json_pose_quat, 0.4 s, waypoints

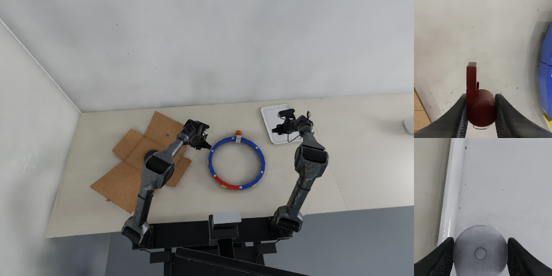R 483 -425 70, 42 7 -90, 16 -99 0, 49. L 413 42 61, 7 -5 -100, -52 -85 0, 24. Camera -99 27 1070, 49 -3 -87, -7 -100 0
{"right": {"position": [0.483, -0.425, 0.070], "rotation": [0.020, -0.973, -0.080, -0.217], "gripper": 0.049}, "left": {"position": [0.413, 0.042, 0.061], "rotation": [0.014, 0.962, -0.270, 0.043], "gripper": 0.024}}

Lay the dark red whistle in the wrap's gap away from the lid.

{"right": {"position": [0.500, -0.299, 0.080], "rotation": [0.110, -0.935, -0.232, -0.245], "gripper": 0.035}, "left": {"position": [0.431, 0.106, 0.090], "rotation": [0.012, 0.994, -0.088, 0.057], "gripper": 0.005}}
